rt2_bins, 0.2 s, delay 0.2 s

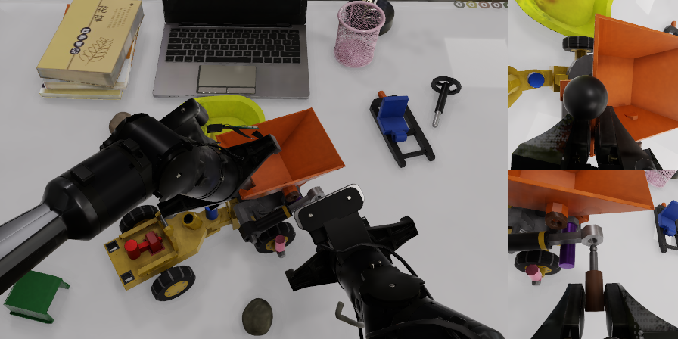R 317 -149 120, 74 9 -66, 33 -91 25, 15. L 366 -22 161, 40 -34 -85, 29 -83 47, 3. Camera 6 -37 726, 56 -1 -83, -1 -100 0

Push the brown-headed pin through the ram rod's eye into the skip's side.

0 128 128 129 128 128 128 255 128 128 128 128 128 128 254
